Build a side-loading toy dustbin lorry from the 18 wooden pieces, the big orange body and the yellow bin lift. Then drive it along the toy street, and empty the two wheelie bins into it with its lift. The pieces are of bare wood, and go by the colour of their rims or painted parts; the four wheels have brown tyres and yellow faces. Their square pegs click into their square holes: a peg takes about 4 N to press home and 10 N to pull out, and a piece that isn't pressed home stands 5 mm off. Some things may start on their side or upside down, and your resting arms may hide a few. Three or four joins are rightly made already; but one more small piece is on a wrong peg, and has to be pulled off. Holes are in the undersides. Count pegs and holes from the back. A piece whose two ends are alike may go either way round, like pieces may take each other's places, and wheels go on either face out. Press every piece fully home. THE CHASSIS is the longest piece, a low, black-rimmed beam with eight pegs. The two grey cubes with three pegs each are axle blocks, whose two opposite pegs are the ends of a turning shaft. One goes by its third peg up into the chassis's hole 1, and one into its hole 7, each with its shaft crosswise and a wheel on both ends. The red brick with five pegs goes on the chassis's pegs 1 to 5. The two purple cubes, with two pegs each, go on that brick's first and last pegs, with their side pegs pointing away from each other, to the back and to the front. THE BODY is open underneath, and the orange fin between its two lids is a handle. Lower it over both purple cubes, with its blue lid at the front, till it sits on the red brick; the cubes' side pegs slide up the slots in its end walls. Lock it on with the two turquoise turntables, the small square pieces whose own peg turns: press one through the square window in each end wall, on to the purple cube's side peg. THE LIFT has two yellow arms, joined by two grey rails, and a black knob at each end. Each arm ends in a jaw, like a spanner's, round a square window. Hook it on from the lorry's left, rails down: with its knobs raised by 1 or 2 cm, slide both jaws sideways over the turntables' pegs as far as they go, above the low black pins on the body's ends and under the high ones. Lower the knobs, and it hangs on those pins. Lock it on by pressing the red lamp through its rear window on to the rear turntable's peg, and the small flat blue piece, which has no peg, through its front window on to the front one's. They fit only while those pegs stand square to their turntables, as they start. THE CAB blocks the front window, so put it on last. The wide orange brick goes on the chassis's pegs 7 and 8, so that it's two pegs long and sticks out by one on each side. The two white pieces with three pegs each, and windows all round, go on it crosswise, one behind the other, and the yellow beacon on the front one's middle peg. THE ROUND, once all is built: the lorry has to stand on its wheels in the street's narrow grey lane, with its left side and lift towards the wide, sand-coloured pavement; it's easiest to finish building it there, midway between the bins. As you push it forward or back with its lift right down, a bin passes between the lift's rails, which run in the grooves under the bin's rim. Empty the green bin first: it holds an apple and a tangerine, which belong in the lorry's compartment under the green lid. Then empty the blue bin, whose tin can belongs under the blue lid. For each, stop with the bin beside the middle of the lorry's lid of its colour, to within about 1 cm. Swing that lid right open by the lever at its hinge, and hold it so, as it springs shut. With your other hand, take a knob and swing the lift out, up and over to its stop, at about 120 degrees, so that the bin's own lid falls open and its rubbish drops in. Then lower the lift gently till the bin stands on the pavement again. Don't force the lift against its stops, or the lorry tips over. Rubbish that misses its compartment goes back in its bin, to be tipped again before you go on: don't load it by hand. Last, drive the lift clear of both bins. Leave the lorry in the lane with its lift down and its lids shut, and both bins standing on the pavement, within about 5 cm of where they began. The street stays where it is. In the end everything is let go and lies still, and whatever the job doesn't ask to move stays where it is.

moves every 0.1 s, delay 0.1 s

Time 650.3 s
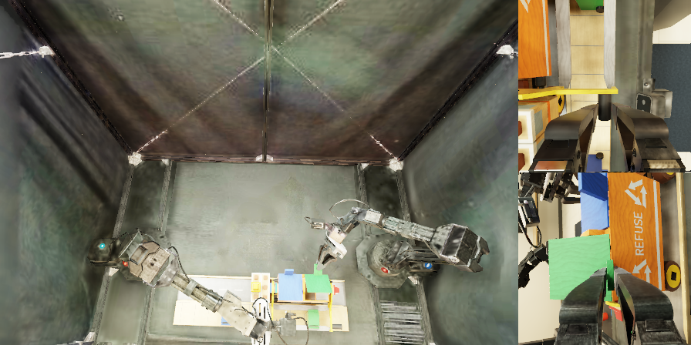C564 R545765286442537428501589545006 L503786244526597499501501600015

R501502499476500501495 L501504501
R501503498477500501495 L500504501
R502503498477500501495 L500504501
R501503497477500501495 L500503500
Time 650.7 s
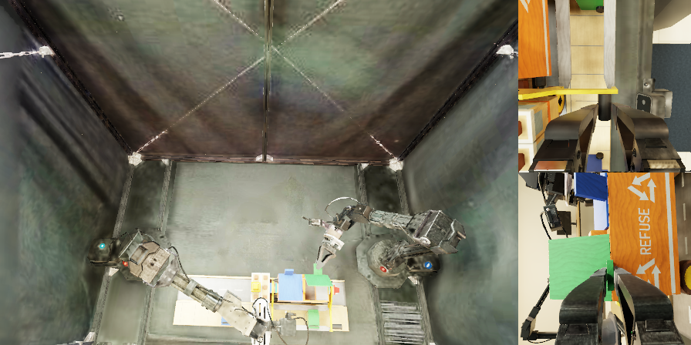C564 R545766287442515420500598519006 L503786244526597499501501600015

R502503497477500501495 L500503501
R503503495478499501495 L500503500
R503502495478499501495 L501503501
R502502495478499501495 L500503501
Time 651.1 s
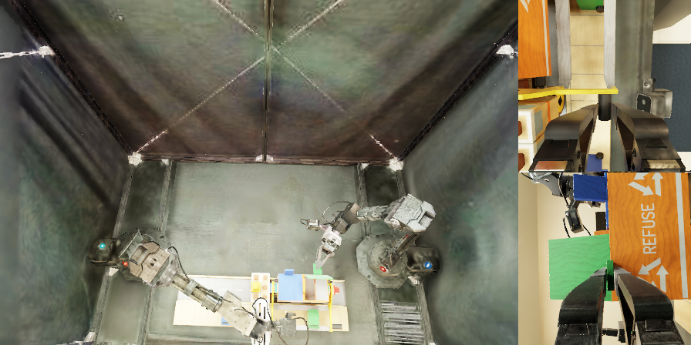C564 R545767287442493419500600491006 L503786244526597499501501600015

R501502495478499502495 L500503502
R502501495479499502495 L500504500
R502501494480499502495 L500504501
R501500495484499502495 L500504501
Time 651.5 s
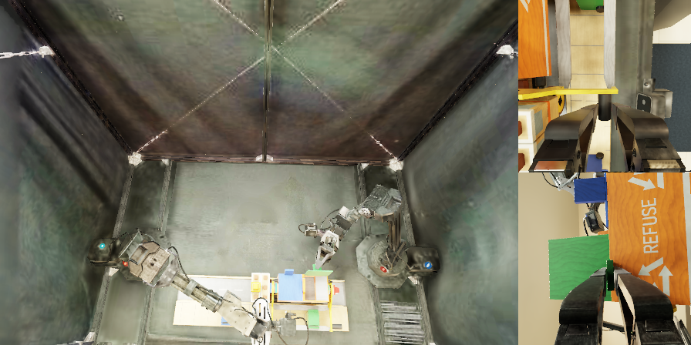C564 R545769287442471424499594465006 L503786244526597499501500600015

R502500495487499501495 L500504501
R503499495493499501495 L500503500
R502498495497499501495 L501503501
R502497495 L500503500
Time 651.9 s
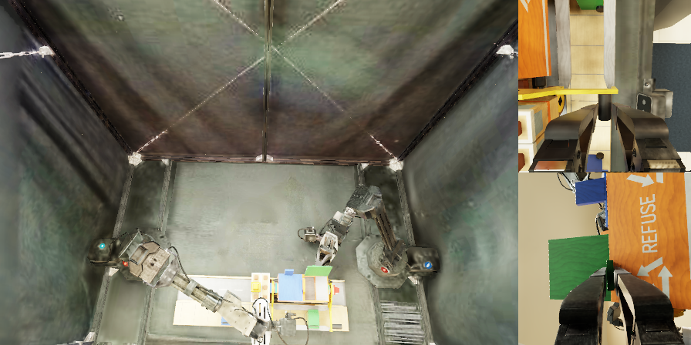C564 R545769286442462428499589454006 L503786244526597499501500600015

R502497496 L501503500
R502498495 L501502501
R502497495 L500503501
R502497496 L500503501
R502498496 L501502502
R502497496 L501502501
R502497496 L501502502
R502498496 L501502501
R502498496 L501502501
R503497495 L501502501
R502498495 L501502501
R502497496 L501503501
R502497496 L500502500
R502498496 L501501502
R502498496
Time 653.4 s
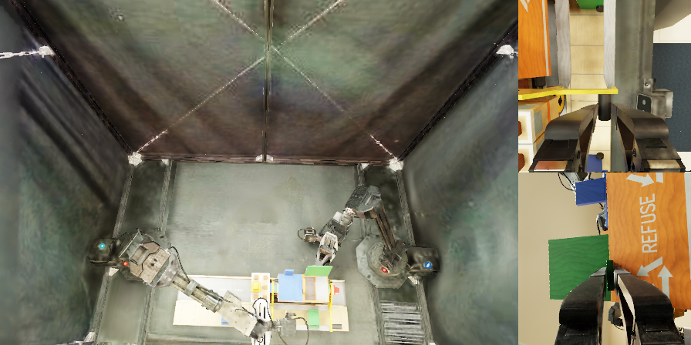C564 R545769286442462428499589454006 L504786244526597500501500600015

R502498496 L500503501
R502498496 L499502500
R502497495
R502498496
R502498496 L501502501
R502497496
R502498495
R502498496 L500503501500500501514
R501498496 L500503501500500500512
R502498496 L500500500500500500509
R502497496
R501498497 L498498497
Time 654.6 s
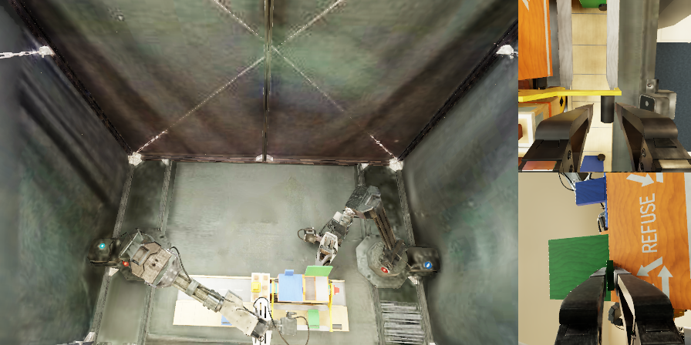C564 R545769286442462428499589454006 L504787245525597500500500600026

R502498496 L500497498
R502498496 L497499496
R502497496 L493500494
R502497496 L493500495499502499500
R502498496 L495497494
R502498496 L496494495
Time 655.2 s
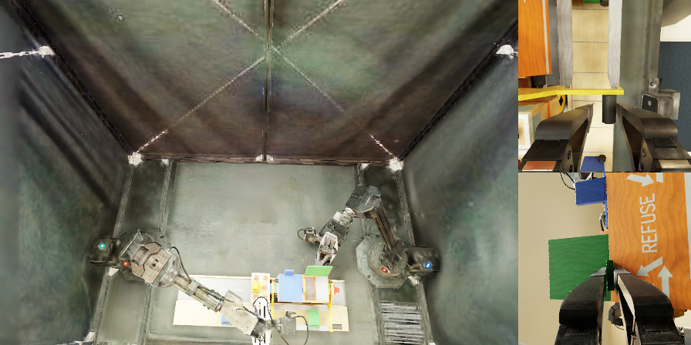C564 R545769286442462428499589454006 L503790245524597500500499600026

R502498496 L496492495
R502498496 L498490495
R502498496 L497489495499501498474
R502498496 L497489494499501498474
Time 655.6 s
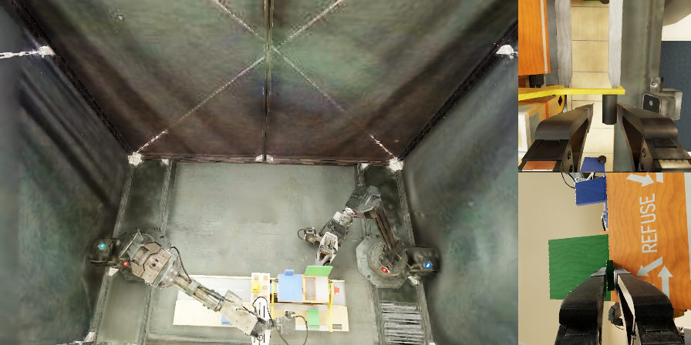C564 R545769286442462428499589454006 L502790244524597500501500600014

R502498496 L498490495499501498487
R502498496 L498489496499501498489
R502498496 L498491497499501498489
R502498496 L499488497499501498489
R502498496 L498491497
R502498496 L498490496
R502498496 L499490496
R502498496 L499490496
R502497496 L499490497
R502498496 L499489497
R502497497 L499490497
R502497497 L499490497
R502497496 L499490497
R502498496 L498490496
R502497496 L498490496
R502497496 L499489496
R502497496 L498488497
R502497496 L498489495
R502498496 L499490496
R502498496 L499489496
R502498497 L499490497
R502498497 L499489497
R502497496 L499489497
R502498496 L499490497
R502497496 L499489497
R502498497 L499489496
R502498496 L499490496
R502498496 L499490497
R502497496 L498489497
R502498496 L499490497
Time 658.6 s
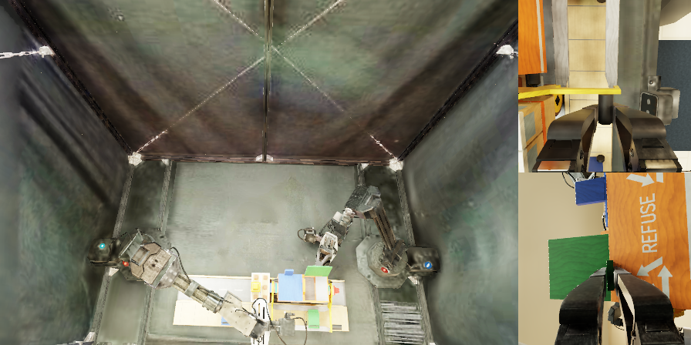C564 R545769286442462428499589454006 L502789244525597500501500600012

R502498496 L499493498
R502498496 L499494498
R503497495 L500495499
R502497496 L500483497
R502497496 L501468493
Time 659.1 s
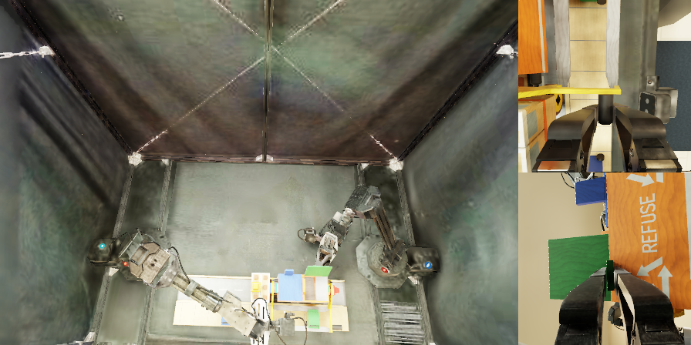C564 R545769286442462428499589454006 L502789244524597500501500600012

R502497496 L502456498
R502498497 L503449502498500497490
R502497496 L503449507498500497490
R502498497 L503450512
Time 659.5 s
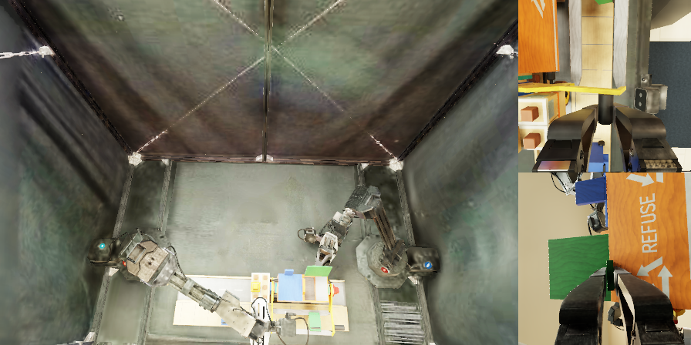C564 R545769286442462428499589454006 L502776245524597500501499600012

R502498497 L504452518
R502498496 L503454522
R502498497 L504457527
R502497497 L503462531
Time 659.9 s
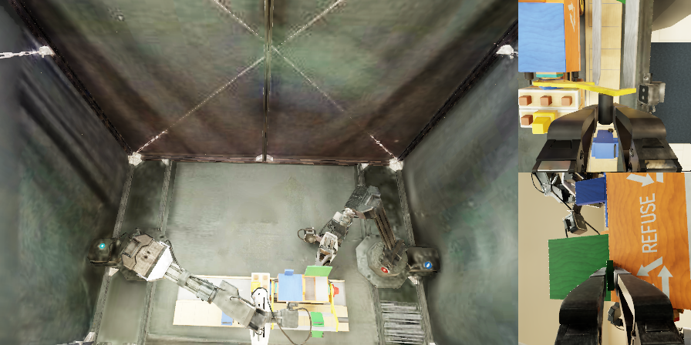C564 R545769286442462428499589454006 L502763252524597500501500600012

R502498496 L503469535499501498490
R502497497 L502474539
R502498497 L502481538
R501498498 L501486534
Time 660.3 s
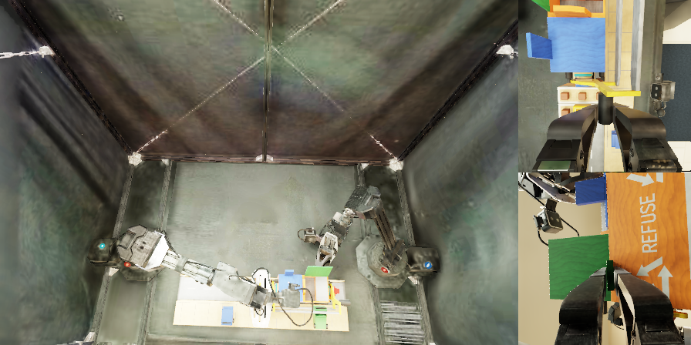C564 R545769286442462428499589454006 L503756265524597500501500600012

R501498497 L502490523
R502498497 L501493518
R501498498 L501493516
R501498498 L501495511
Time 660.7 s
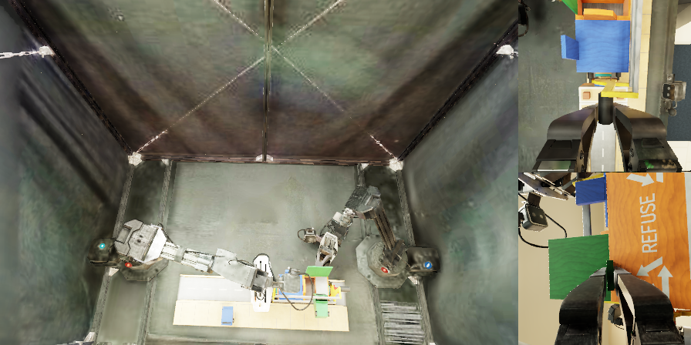C564 R545769286442462428499589454006 L503755273524597499501500600012

R501498498 L501495511
R502498497 L501496511
R502498497 L501496512
R501498498 L501495508
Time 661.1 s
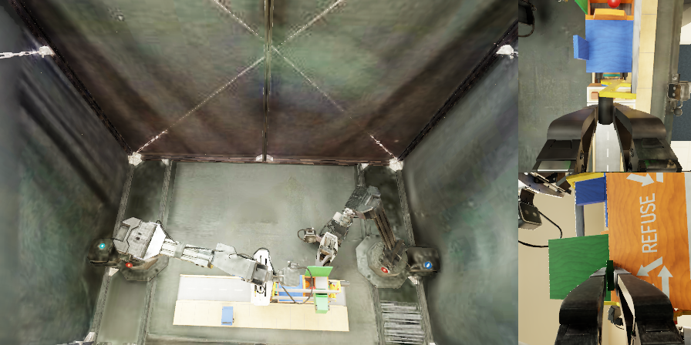C564 R545769286442462428499589454006 L503755276524597499501500600012

R502498497 L501496508
R501498498 L501496508
R501498499 L501498510
R501498498 L502496511
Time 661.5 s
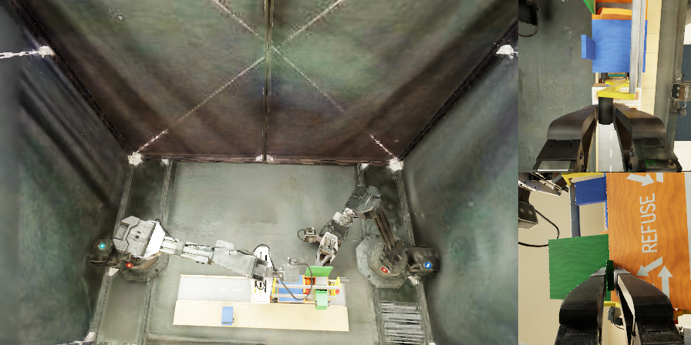C564 R545769286442462428499589454006 L503756279524597499501501600012

R501498498 L501498509
R501498498 L502496505
R501498498 L501495504
R502498498 L501495502
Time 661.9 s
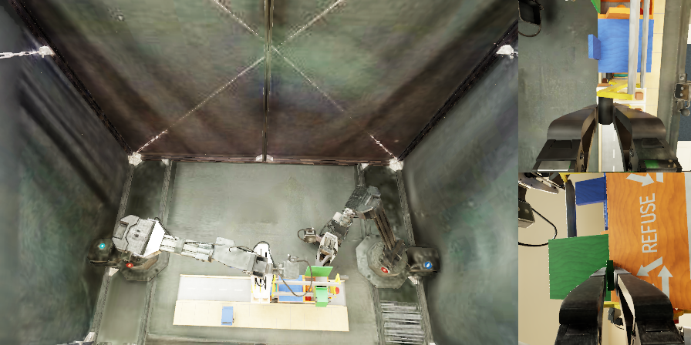C564 R545769286442462428499589454006 L504756280524597499501501600012

R502498498 L501495503
R501498498 L502495503
R502498497 L501495502
R501498498 L502495503
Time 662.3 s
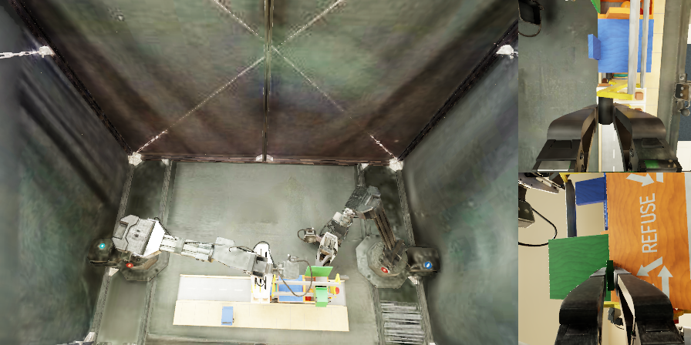C564 R545769286442462428499589454006 L504756280524597499501501600012

R501498498 L501496502
R501498497 L501495502
R502498498 L501495502
R501498498 L501495502
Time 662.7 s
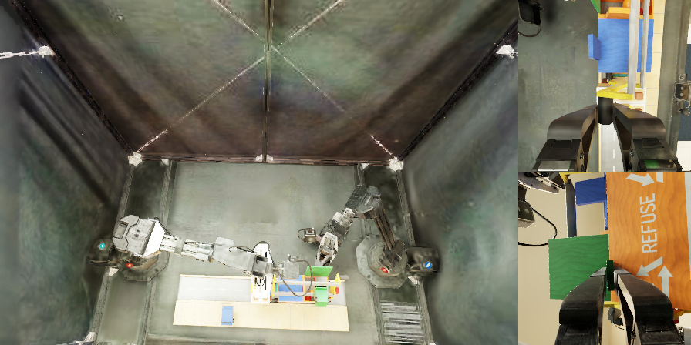C564 R545769286442462428499589454006 L504756280524597499502501600012

R501498498 L502496503
R502498498 L501496502
R502498498 L502496502
R502498497 L501495502
R501498498 L501496502
R501498498 L501496503
R501498498 L502494502
R501498498 L501495502
R501498498 L501496502
R501498498 L501494503
R502498498 L502494503
R502498498 L501495502
R501498498 L501495502
R501497498 L501495502
R501498498 L502495503
R501498498 L501494502
R501498498 L501496502
R501498498 L501495502
R502498498 L502492489
R502498497 L502490476
R501498498 L501491464
R502498497 L502494456
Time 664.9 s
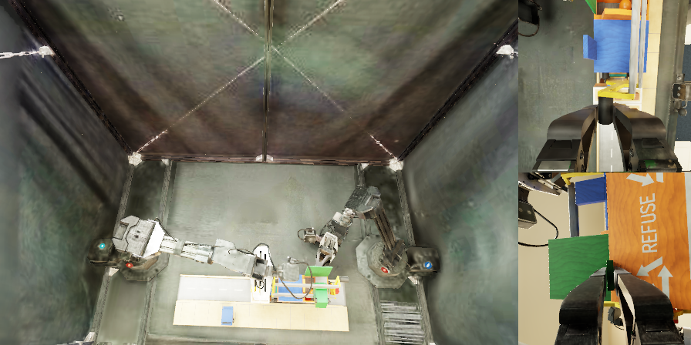C564 R545769286442462428499589454006 L503755275525597499501500600012

R502498498 L502496468
R502498499 L502500467
R502498499 L501503462
R501498499 L501504467
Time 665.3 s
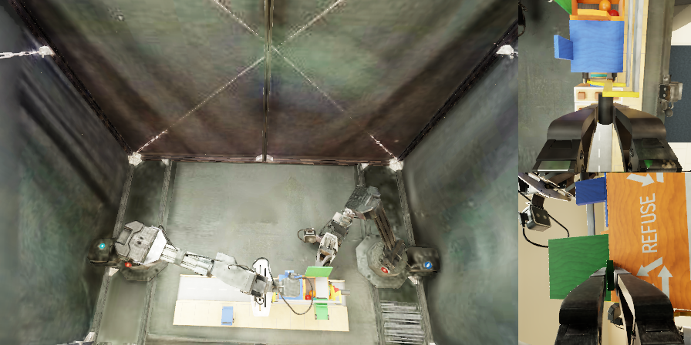C564 R545769285443462428499589454006 L503755266525597500500500600012

R501498499 L500509465
R501498499 L501514462
R501498499 L500511467
L499518469
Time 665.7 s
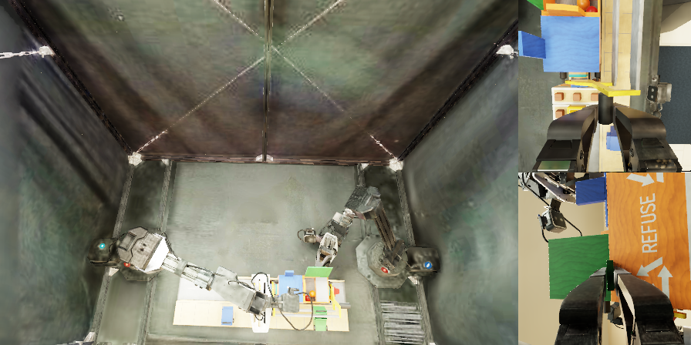C564 R545769285443462428499589454006 L503759257525597500500500600012

R501498500 L498524469500502500490
R502498499 L497522472
R501498500 L497528474
R501498500 L498535475
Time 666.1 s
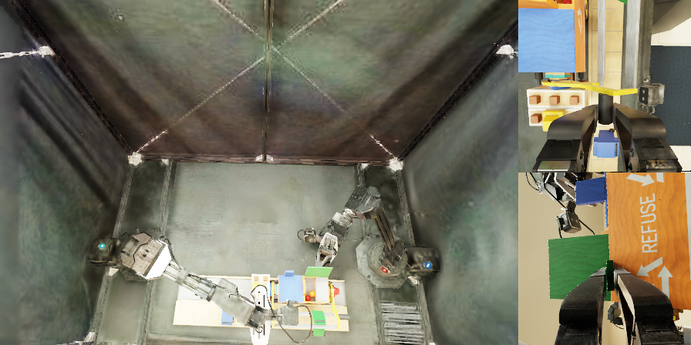C564 R545769285443462428499589454006 L503765250526597500500500600012

R502498499 L498539477
R501498500 L497538482
R501498499 L497527490
R501498499 L498523494
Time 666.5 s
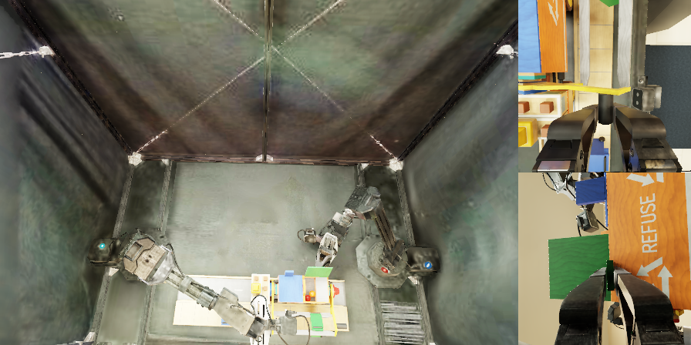C564 R545769285443462428499589454006 L502775244526597499501501600012

R501498499 L498523494
R501498499 L498523496
R501498499 L498522498
R501498500 L498519499
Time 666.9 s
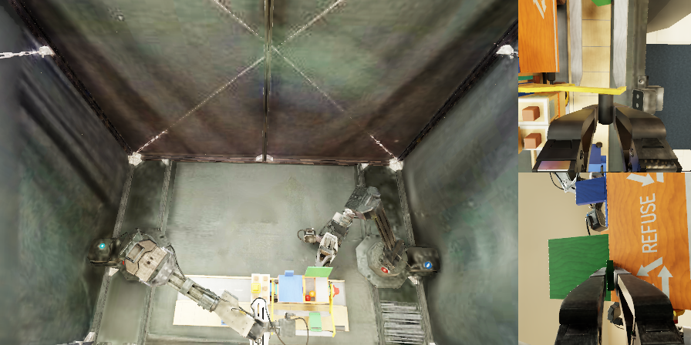C564 R545769285442462428499589454006 L502780243526597499501501600012

R502497499 L497515499
R502498499 L499514501
R502497499 L500514501
R501498500 L500516502
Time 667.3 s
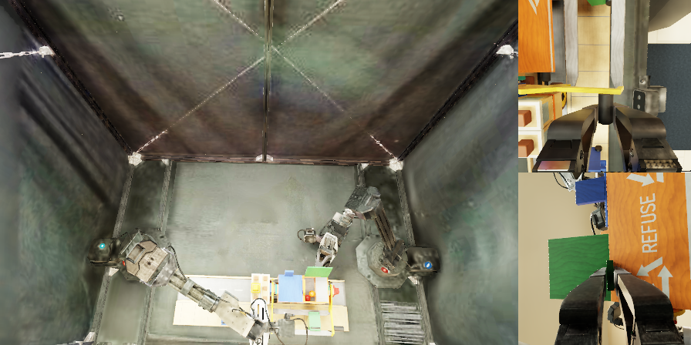C564 R545769285442462428499589454006 L502783243526597499501501600012

R502498499 L499517503
R501498500 L499514504
R502499499 L500511504
R502498499 L499510503
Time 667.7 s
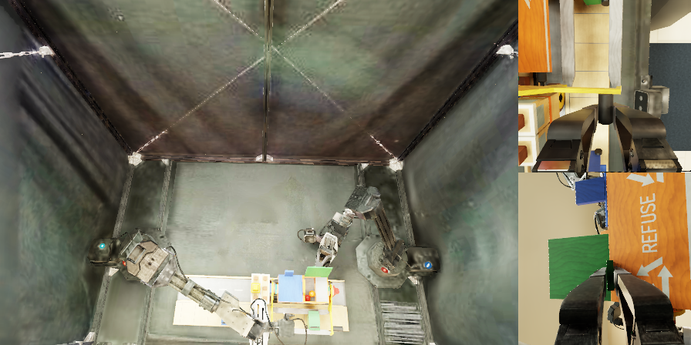C564 R545769285442462428499589454006 L502785243526597499502501600012

R502497499 L501508503
R502498499 L500508503
R502498498 L500508504
R502498499 L500506502
R502498499 L500508503
R502498499 L501506503
R502498499 L500507502
R502498499 L500507503
R502498499 L500507503
R502498499 L500506502
R502497499 L500506502
R502498499 L500506503
R502498499 L500506503
R502498499 L500506503
R502498499 L500507504
R502497499 L499506502
R502498499 L500507503
R502498499 L500507503
R502498499 L500507503
R502498499 L499507503
R501498499 L500506503
R502498499 L500505502
R501498499 L500506503
R502497499 L501505503
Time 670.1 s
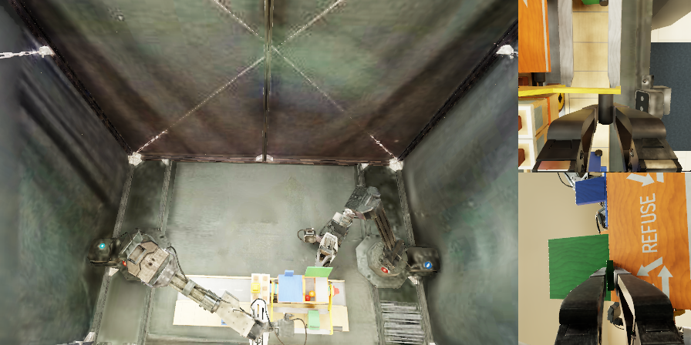C564 R545769285442462428499589454006 L502786243526597499502501600012

R501497500 L500504502
R502497499 L500504501
R502498499 L500504502
R502498499 L500502502
R502498499 L501501502
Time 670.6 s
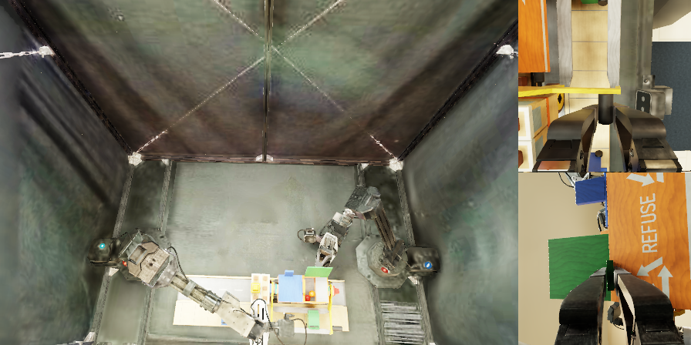C564 R545769285442462428499589454006 L502787243526597499502500600012

R502498499 L500502502
R502497499 L500504502
R502497499 L500507503
R502498499 L500510504
R502497499 L501510505
R502498499 L500508504
R501498499 L500506505
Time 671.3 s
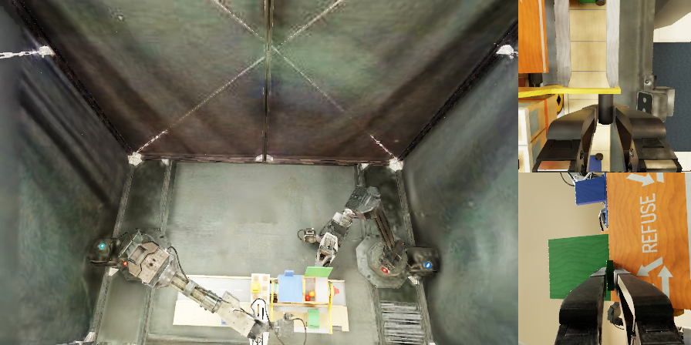C564 R545769285442462428499589454006 L502788244526597499502500600012

R503496500504500501495 L499505504500499501525
R503496500508500500495 L499505504500499501525
R503495501514501500495 L500504503500499501519
R503494501519501500495 L500503501
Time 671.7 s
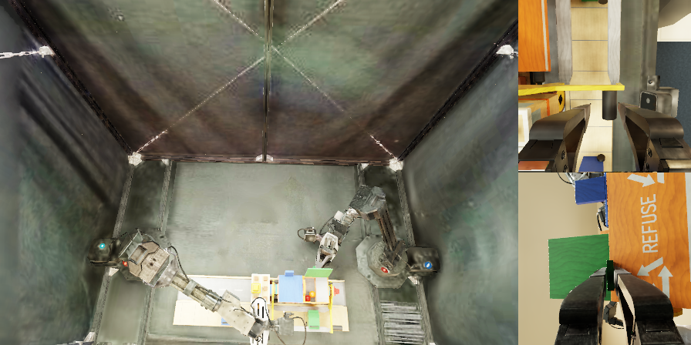C564 R545769285443468424499593462006 L502789245526597500501500600036

R503494501521501500495 L500502499
R502495501522501500495
R500495503522502500495 L499490496
R499494504522502501495 L498480493499501499500
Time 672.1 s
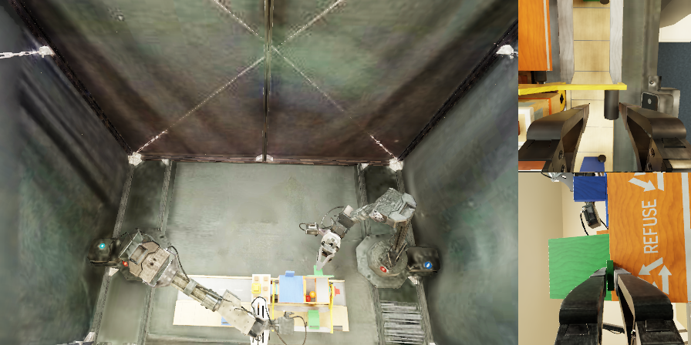C564 R546767286443490419499599488006 L502789245525597500501499600036

R498495503522502501495 L497471493
R498494502522501501495 L497462492498501497500
R498495502522502501495 L497461492497501497500
R497494502522502501495 L498463492497501497500
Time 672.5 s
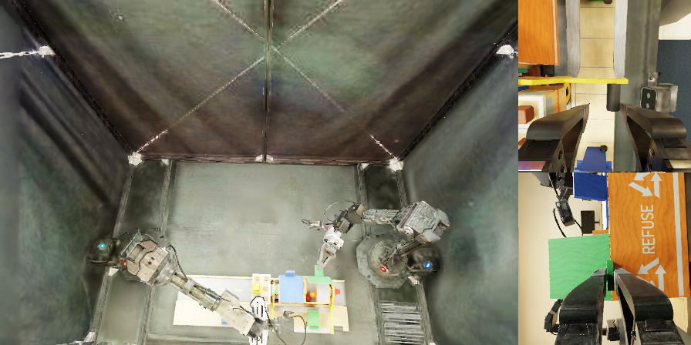C564 R546766285442513419500599515006 L500783246524597501500499600036

R496494501522501501495 L499474492498502498500
R495493502523501501495 L500481493498502497500
R495494503523502501495 L500486492498502498500
R495493501522502502495 L499487492498502498500
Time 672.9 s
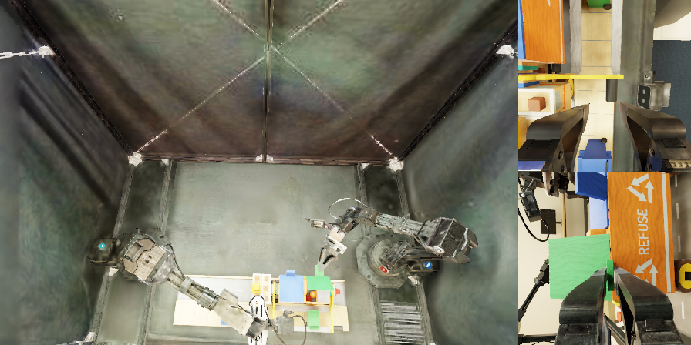C564 R546765285442535426501591542006 L500779246524597501501499600036

R494493502522501502495 L500487492498501497500
R493492501522501502495 L501488492498501497500
R493492501522501502495 L501487493497501497500
R493492500522501502495 L499487491497502498500
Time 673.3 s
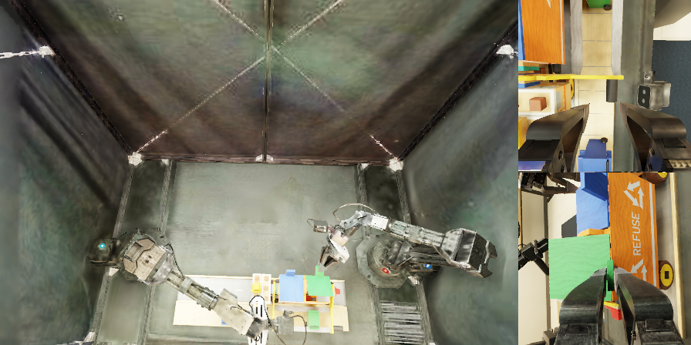C564 R546764285442554439502576565006 L500779246524597501501499600036

R492491501522502502495 L499488491498501498500
R493491500522501502495 L499489492498502498500
R492492499522501502495 L500488493498501497500
R492491499522501503495 L499489492498501498500
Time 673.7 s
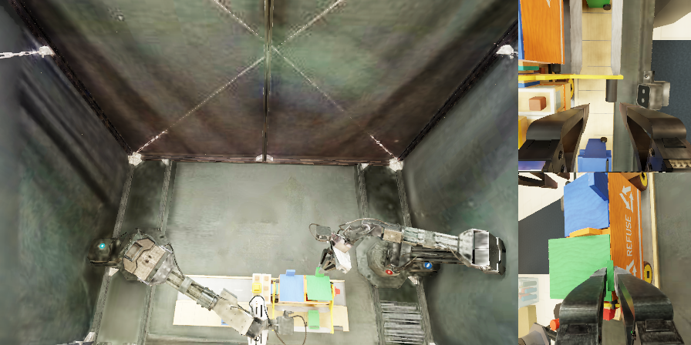C564 R546763284442569456503556583006 L500779246524597501501499600036

R492491498522500503495 L500488493498501497500
R492490498522500503495 L500489492498501498500
R492492498518500503495 L500489493498501498500
R491493498513500503495 L499490492
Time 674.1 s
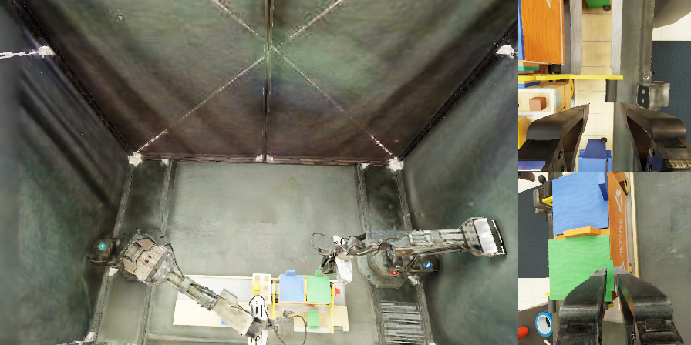C564 R546762282442578474503533594006 L500779246524597501501499600036

R491493499507500503495 L500489492498501498500
R491492500503500503495 L499489492498501498500
R491493500 L500488491498501497500
R491493500 L500488492498501497500
